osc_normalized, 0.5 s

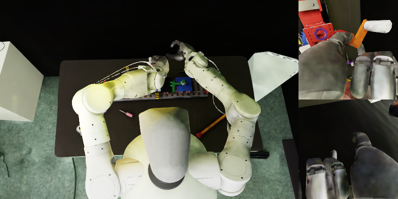R 660 -97 177, 32 70 -64, -87 49 10, 52, tips -37 -65 203, -34 -125 202, -15 -76 99, 4 -80 92, 22 -87 79. L 562 -6 195, 54 35 -77, 61 -79 6, 22, tips -33 88 193, -31 118 192, -12 79 97, 5 80 91, 24 86 80. Camera 3 52 1301, 32 -1 -95, -7 -100 -1

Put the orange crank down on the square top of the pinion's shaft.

[0.000, 0.000, 0.000, 0.000, 0.000, 0.000, -0.14, 0.000, 0.000, 0.000, 0.000, 0.000, 0.000, 0.000, 0.000, 0.000, 0.000, 0.000, 0.000, 0.000, 0.000, 0.000, -0.003, -0.004, 0.003, -0.001, -0.001, 0.001, 0.74, 0.010, 0.017, -0.010, 0.005, -0.016, -0.007, 0.000, 0.000, 0.000, 0.000, 0.000, 0.000, 0.000, 0.000, 0.000]
